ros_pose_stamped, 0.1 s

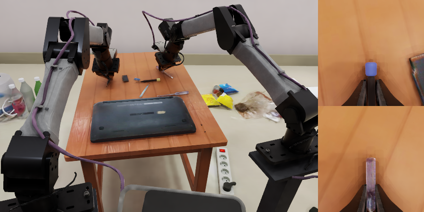R 616 -141 16, 54 15 -83, 27 -96 0, 9. L 599 96 14, 49 -18 -85, -34 -94 1, 11. Camera -354 182 465, 80 -26 -54, -30 -95 1
right_pose: {position: {x: 0.6157, y: -0.1406, z: 0.0163}, orientation: {x: -0.948, y: -0.128, z: -0.288, w: 0.039}}
right_gripper: {position: 0.0091}
left_pose: {position: {x: 0.5988, y: 0.0955, z: 0.0142}, orientation: {x: 0.949, y: -0.165, z: 0.265, w: 0.049}}
left_gripper: {position: 0.0112}

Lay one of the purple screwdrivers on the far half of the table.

right_pose: {position: {x: 0.6157, y: -0.1406, z: 0.0163}, orientation: {x: -0.948, y: -0.127, z: -0.288, w: 0.039}}
right_gripper: {position: 0.0000}
left_pose: {position: {x: 0.6046, y: 0.0917, z: 0.0170}, orientation: {x: 0.945, y: -0.165, z: 0.279, w: 0.050}}
left_gripper: {position: 0.0000}
